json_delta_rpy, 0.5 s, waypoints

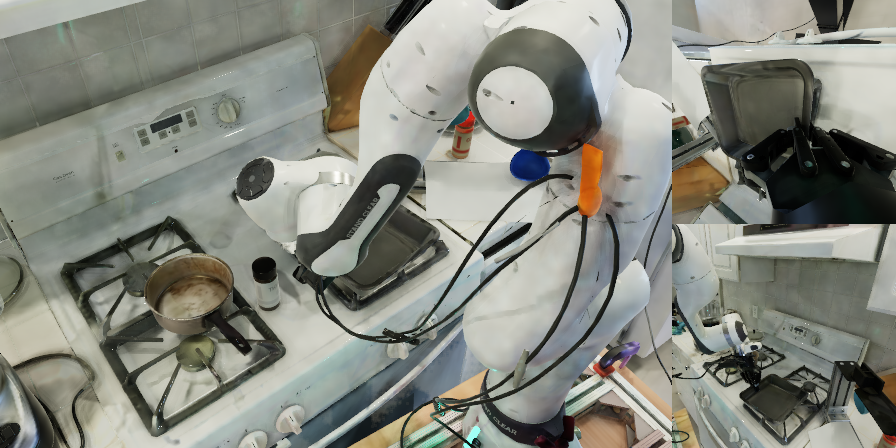R 391 96 49, 10 -44 -89, -18 87 -45, 13. Camera -271 481 884, 63 -37 -68, -51 -86 0

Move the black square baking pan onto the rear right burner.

{"arm": {"position": {"x": 0.4, "y": 1.5, "z": 60.8}, "rotation": {"roll": 0.1, "pitch": 0.1, "yaw": -0.2}, "grip": 0.00}}
